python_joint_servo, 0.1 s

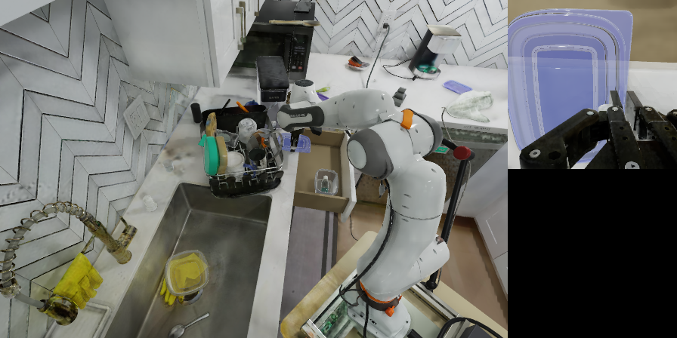R joints -19 19 -2 -106 2 128 -62, 596 -222 15, 1 0 -100, -64 76 -1, 12. Camera 51 477 872, 50 -42 -76, -64 -76 0
arm.servo_j([-0.326, 0.340, -0.034, -1.854, 0.027, 2.227, -1.077])
arm.gripper.move(0.012)

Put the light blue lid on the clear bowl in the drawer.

arm.servo_j([-0.324, 0.273, -0.046, -1.829, 0.029, 2.122, -0.993])
arm.gripper.move(0.000)
